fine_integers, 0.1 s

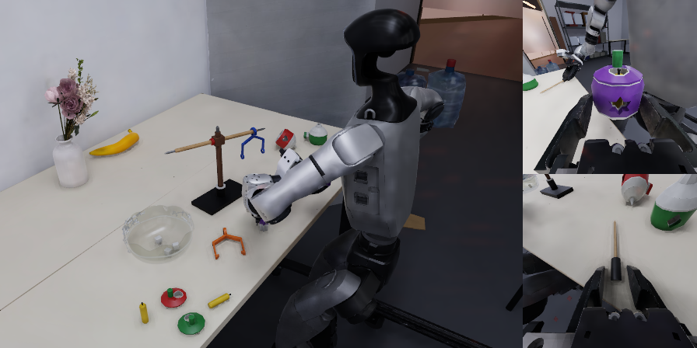R 167 -333 10, 72 46 -52, 48 -87 -10, 31. L 135 -9 105, -58 -81 -10, -81 59 -4, 60. Camera -264 889 718, 46 -72 -52, -84 -54 0
16705,-33322,989,-24175,-5515,-13150,3119,13514,-875,10503,7550,-15492,7367,5989

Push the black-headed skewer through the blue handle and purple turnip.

15818,-33781,601,-24512,-5429,-12764,3142,13529,-859,10495,7562,-15493,7368,4522
